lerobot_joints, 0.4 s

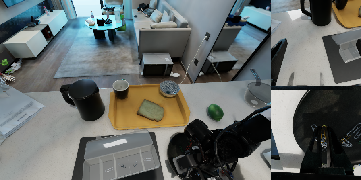R joints 29 117 -49 8 -6 -71, 256 -189 51, -4 2 -100, 99 15 -4, 8. L joints 0 1 0 -4 -4 7, 148 322 285, 96 -8 -26, -10 -99 -8, 101. Camera 170 37 573, 68 -1 -74, 0 -100 0
{"right_j1.pos": 28.6, "right_j2.pos": 117.1, "right_j3.pos": -49.5, "right_j4.pos": 8.0, "right_j5.pos": -5.6, "right_j6.pos": -70.8, "right_grip.pos": 8, "left_j1.pos": 0.1, "left_j2.pos": 1.3, "left_j3.pos": 0.3, "left_j4.pos": -3.9, "left_j5.pos": -4.1, "left_j6.pos": 6.8, "left_grip.pos": 100}

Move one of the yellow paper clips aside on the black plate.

{"right_j1.pos": 29.3, "right_j2.pos": 119.6, "right_j3.pos": -52.3, "right_j4.pos": 8.0, "right_j5.pos": -5.7, "right_j6.pos": -72.6, "right_grip.pos": 0, "left_j1.pos": 0.0, "left_j2.pos": 1.1, "left_j3.pos": 0.3, "left_j4.pos": -3.3, "left_j5.pos": -4.1, "left_j6.pos": 6.8, "left_grip.pos": 100}
